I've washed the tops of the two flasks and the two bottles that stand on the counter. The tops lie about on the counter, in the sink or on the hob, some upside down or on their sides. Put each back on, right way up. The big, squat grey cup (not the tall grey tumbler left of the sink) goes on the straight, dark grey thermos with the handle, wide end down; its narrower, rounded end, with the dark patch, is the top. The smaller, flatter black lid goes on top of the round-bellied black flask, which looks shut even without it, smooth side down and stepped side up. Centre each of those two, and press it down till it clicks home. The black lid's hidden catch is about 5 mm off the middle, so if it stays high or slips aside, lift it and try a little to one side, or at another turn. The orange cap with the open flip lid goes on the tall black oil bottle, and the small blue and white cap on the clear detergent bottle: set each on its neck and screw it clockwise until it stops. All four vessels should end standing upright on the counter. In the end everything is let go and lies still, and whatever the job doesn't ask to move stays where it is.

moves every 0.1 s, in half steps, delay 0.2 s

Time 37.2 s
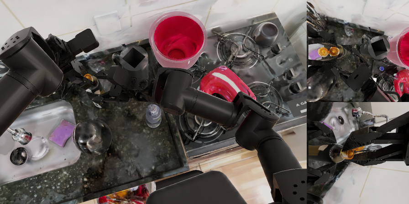C573 R438719334414544526529500596059e572690286 L443706333523597510540500408028e412620249

L500500498500538500490
L500500498500538500490
L500500498498538500490
L500500498498538500490
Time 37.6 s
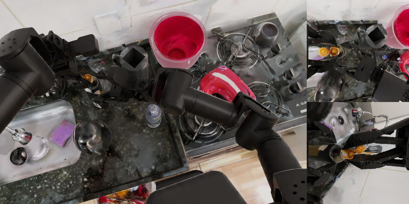C573 R438719334414544526529500596059e572690286 L443706333525597505516501401028e412622249

L502500498500532500490e502522509
L503500496500524500490e501520506
L505500497498512498490
L504500499
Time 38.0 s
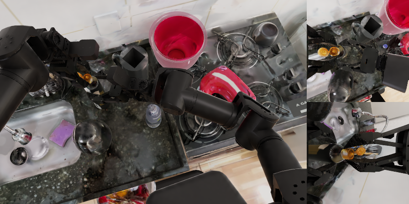C573 R438718334414544526529500596059e572690286 L442706333524597498490501400028e413625251

L504500499
L505500497
L505500497
L504500499
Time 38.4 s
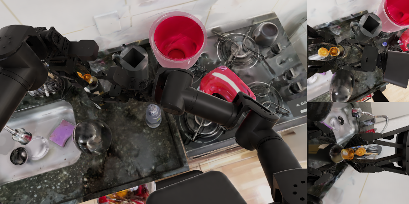C573 R438718334414544526529500596059e572690286 L442706333525597497489500401028e413626251

L504500499
L504500499
L502500498
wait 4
R500500500500500500525 L502500498500500500533
R500500500500500500525 L502500498500500500533
R500500500500500500522 L500500500500500500529
R498498500500498500510 L491498504502498500514
L493500505
